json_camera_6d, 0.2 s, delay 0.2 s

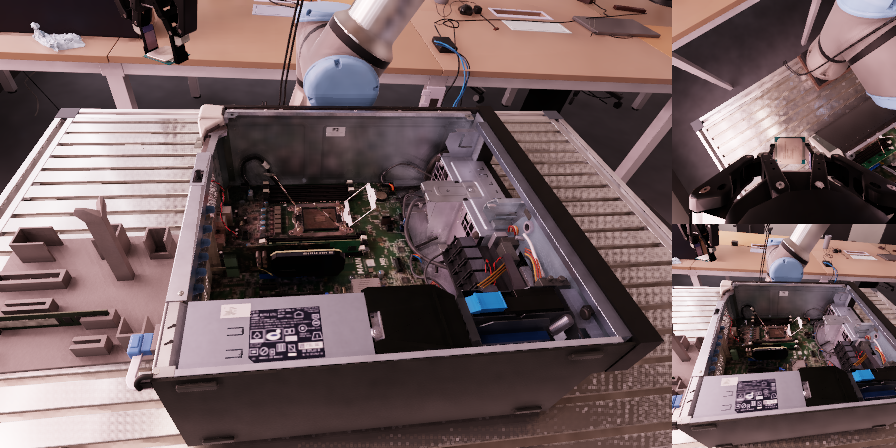R -259 -264 593, -7 70 71, 90 35 -26, 52. Camera 483, 7 -69 -72
{"arm": {"position": [-0.259, -0.264, 0.593], "rotation": [0.432, -0.623, 0.652, 0.899, 0.355, -0.256], "gripper": 0.052}}

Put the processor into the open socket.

{"arm": {"position": [-0.100, -0.185, 0.539], "rotation": [0.031, -0.714, 0.700, 0.997, 0.072, 0.028], "gripper": 0.012}}
